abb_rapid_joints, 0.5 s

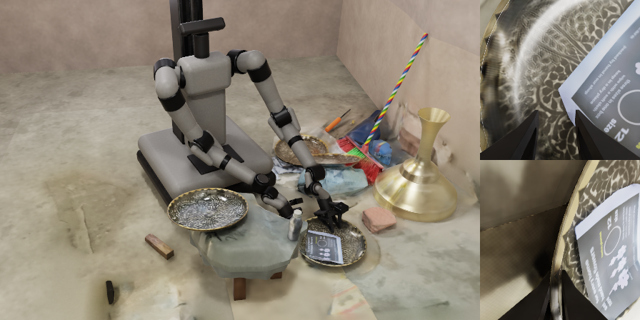R joints 5 -20 -30 -57 -107 3 -34, 474 172 35, 49 32 -81, 67 45 59, 7. L joints -13 20 -12 -64 31 34 11, 532 307 44, 55 14 -83, 13 -99 -7, 33. Camera 1642 -719 1373, -73 39 -56, 47 88 0
T_ROB_R: MoveAbsJ [4.7,-20.0,-30.1,-57.0,-107.5,2.8,-33.5], vmax, fine, tool0;
T_ROB_R: g_MoveTo 7.1;
T_ROB_L: MoveAbsJ [-12.6,20.0,-11.8,-64.0,31.0,33.5,11.3], vmax, fine, tool0;
T_ROB_L: g_MoveTo 32.7;

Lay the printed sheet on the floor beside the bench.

T_ROB_R: MoveAbsJ [4.8,-20.0,-30.1,-56.8,-107.5,2.8,-33.4], vmax, fine, tool0;
T_ROB_R: g_MoveTo 0.0;
T_ROB_L: MoveAbsJ [-14.8,9.9,-3.1,-52.3,23.7,29.7,10.6], vmax, fine, tool0;
T_ROB_L: g_MoveTo 29.9;
